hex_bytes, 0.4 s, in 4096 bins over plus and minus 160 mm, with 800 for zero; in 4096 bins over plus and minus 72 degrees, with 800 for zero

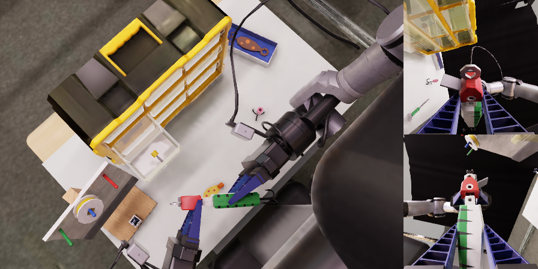R 56 764 14, -75 -11 -65, -21 98 7, 42. L -11 750 4, 22 -3 97, 21 -97 -8, 35. Camera 1016, 0 98 19, 100 0 0

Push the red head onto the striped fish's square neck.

800800800800800800FFF7A07FE81E800800800FFF
